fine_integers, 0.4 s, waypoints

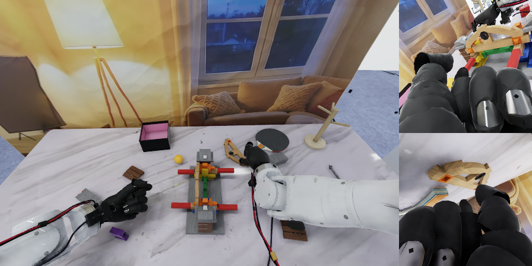R 605 -180 57, 48 52 -71, -75 67 -2, 19, tips -53 -116 189, -42 -142 198, -50 -116 104, -25 -109 113, -14 -106 107. L 433 159 147, 70 -65 29, 10 -31 -95, 16, tips -17 125 205, -6 137 203, -23 116 122, -2 109 119, 11 106 112. Camera 164 -9 619, 72 1 -69, 0 -100 -2
60506,-18025,5671,-9836,21787,3855,1875,-5275,-11613,18877,-4186,-14228,19759,-4973,-11575,10362,-2546,-10875,11271,-1411,-10648,10730,43311,15899,14657,-7630,14266,-20559,1639,-1684,12517,20517,-594,13682,20267,-2328,11611,12161,-243,10938,11923,1130,10619,11161

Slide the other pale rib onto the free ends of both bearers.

63530,-14942,1282,-9591,21908,3860,2061,-5191,-11652,18857,-4159,-14176,19728,-4977,-11580,10359,-2546,-10875,11270,-1407,-10644,10738,43330,15937,14659,-7627,14269,-20551,1984,-1624,12577,20485,-585,13650,20243,-2328,11611,12160,-244,10938,11923,1121,10627,11148
